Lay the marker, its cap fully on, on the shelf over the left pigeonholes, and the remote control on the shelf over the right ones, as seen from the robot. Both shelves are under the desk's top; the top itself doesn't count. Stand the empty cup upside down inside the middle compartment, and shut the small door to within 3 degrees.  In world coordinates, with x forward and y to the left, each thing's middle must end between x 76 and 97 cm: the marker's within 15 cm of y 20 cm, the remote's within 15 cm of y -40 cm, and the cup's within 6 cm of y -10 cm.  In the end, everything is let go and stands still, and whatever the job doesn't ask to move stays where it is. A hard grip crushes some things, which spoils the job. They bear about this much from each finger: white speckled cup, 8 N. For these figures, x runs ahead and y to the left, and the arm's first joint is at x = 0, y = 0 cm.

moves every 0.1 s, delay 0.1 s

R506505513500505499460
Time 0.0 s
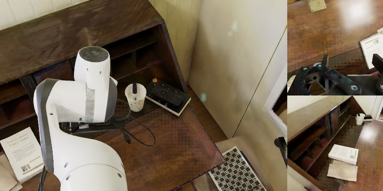C556 R454731368482598492404481480084e480643256

R513511525500509498460
R518515534500513497460
R522519541499515496460
R523520544499516495468
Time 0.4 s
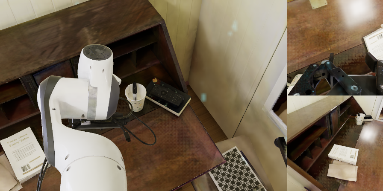C556 R457733373483598494403482487058e479642260

R522519543499516495477
R523519544499517495487
R523519545500517495500
R523518543500517496500
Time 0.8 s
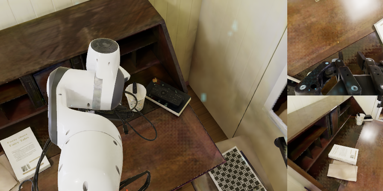C556 R463739385486599496401486501030e475641271

R523519544500517496500
R522519544500517497500
R521518543500517497500
R520519544500517497500
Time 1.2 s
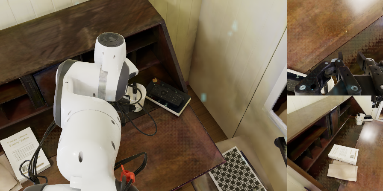C556 R470744396490600499402490516030e472641283

R521519545501518498500
R520519544501517498500
R521520544501517498500
R521520545501517498500
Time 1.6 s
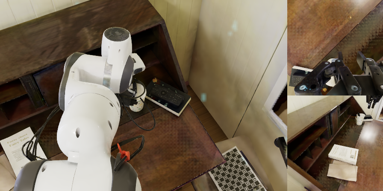C556 R476749408493600501405493531030e470644294

R520519544501517498500
R520520545501517498500
R520520545502517498500
R519519543502516499500
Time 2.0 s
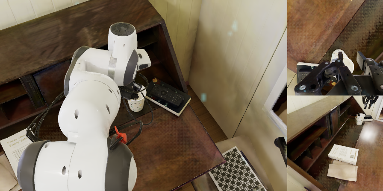C556 R482754420496600503411495545030e468648305

R514515532501513499500
R513513528501511500500
R511511524501510500500
R510510522501509500500
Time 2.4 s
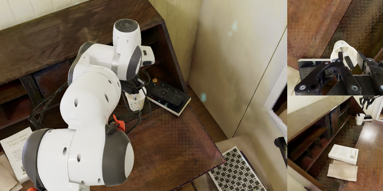C556 R486758429499600505417496555030e466652314

R509509520501508500500
R507509517501507500500
R506508515501507500500
R505507513501506501500
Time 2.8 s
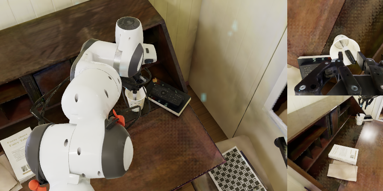C556 R489760434500600506420497560030e466655318

R505507512501506501500
R505506511501506501500
R505506510501505501500
R504505507501527502500
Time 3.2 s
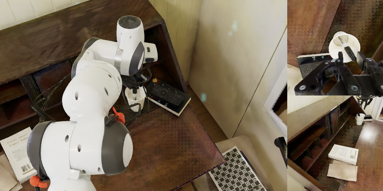C556 R490761436501600506422497563030e466657321

R502505505501550504500
R501504503501567505500
R498503502501575506500
R497503502500578506500
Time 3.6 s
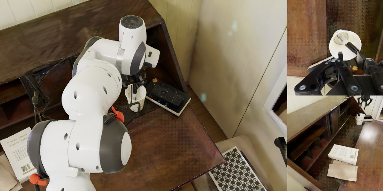C556 R492761438501600507459494591030e465658322

R497503501500580506500
R497504500500580506500
R497504499499581506500
R497503498499581507500
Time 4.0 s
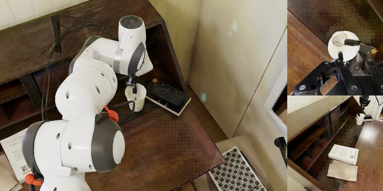C556 R492761438501600508528492596030e462659322

R497503498499581507500
R497502497499581507500
R496502496499581508500
R495502496498557506500
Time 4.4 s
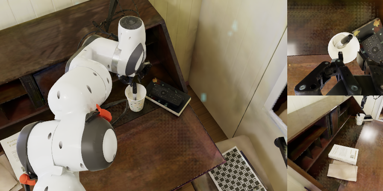C556 R492761439501600509589495545030e458660323

R495502496498534504500
R495501496498516503500
R496501497498508503500
R495500496498505503500
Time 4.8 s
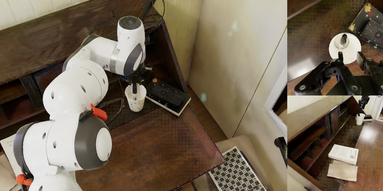C556 R492762439502600508600498500030e455661324

R495500496498503502500
R496500497
R497500499
R498500499
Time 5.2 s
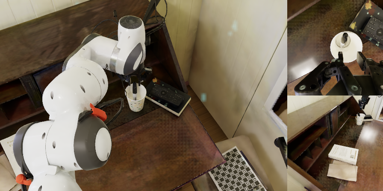C556 R491762438500600507600500497030e455661324

hold
hold
hold
R501515504
R502529508500499500500
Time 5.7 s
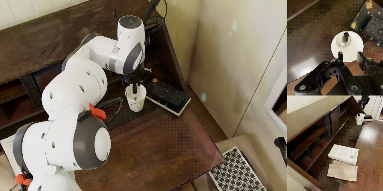C556 R491762438500600507600500497030e455661324

R503534510
R504538511501497500500
R505535513502496500500e489522519
R505530512503496500500e488521516
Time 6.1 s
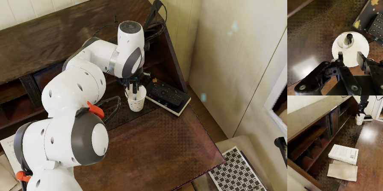C556 R490771438499600504600501496030e453665328

R506520511503497499500
R506516509503497498500
R505514508503497498500
R505512507503497498500
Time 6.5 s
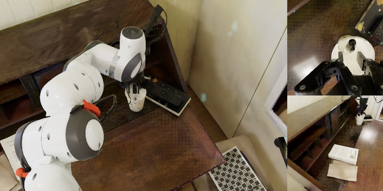C556 R490777439499600504600502496030e450670332

R505512507503497498500e491510505
R505512506503497499500e490511505
R505512506503497498500
R505512505503497498500
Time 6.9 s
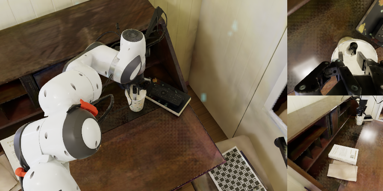C556 R490781440498600505600502496030e449672333

R505510505502497498500
R505506505503497498500
R505503505503497499500
R505501504503497499500
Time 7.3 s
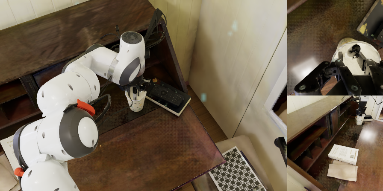C556 R490783440499600504600501496030e447674334

R505501504503497499500e497502501
R505501504503497499500e497502501
R504502503502498499500
R503502501
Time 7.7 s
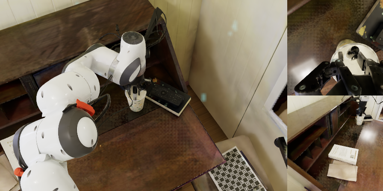C556 R491783441499600506600501498030e447675334

R501502499
hold
hold
R499499498
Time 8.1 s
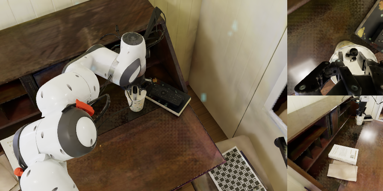C556 R491783442500600507600500498030e446675335

R500500498
R500500498
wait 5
R499499500500500500469
R499499500500500500469
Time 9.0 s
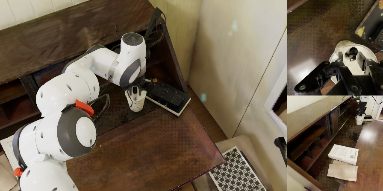C556 R491784441500600507600500498029e446675335

R499499500500500500472
R499499500500500500481
R500499500500500500481
R500499499500500500481
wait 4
R500476499
R500453500
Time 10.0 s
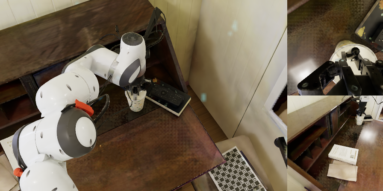C556 R491783441500600507600500498019e446674334

R499432499
R497420496
R497416495497501501490
R497417495497502501490e504481483
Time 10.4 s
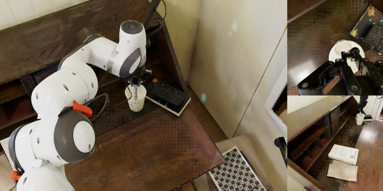C556 R492766443500600510600500500019e447669329

R498443495497478498490e505487489
R499468496497455495490
R498490497496436492490
R499499497496427492490
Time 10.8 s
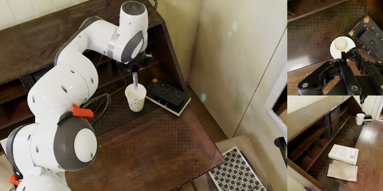C556 R492748442499599511597499525019e449663324

R499501499496423492490
R501498501498421493490
R503495502499421493490
R504493503500421493490
